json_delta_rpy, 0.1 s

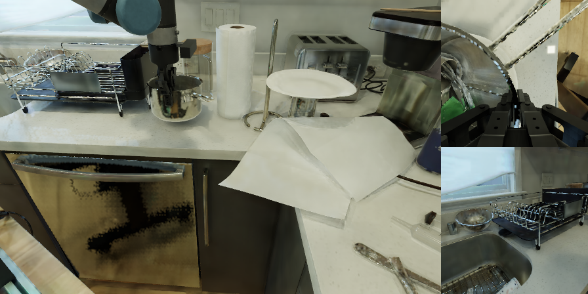R 558 -87 112, -1 1 -100, -87 -49 0, 5. Camera 69 -602 423, 68 47 -57, 57 -82 0

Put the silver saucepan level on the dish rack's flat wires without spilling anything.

{"arm": {"position": {"x": -1.3, "y": -0.4, "z": 26.0}, "rotation": {"roll": 0.1, "pitch": 0.0, "yaw": -0.4}, "grip": 0.00}}
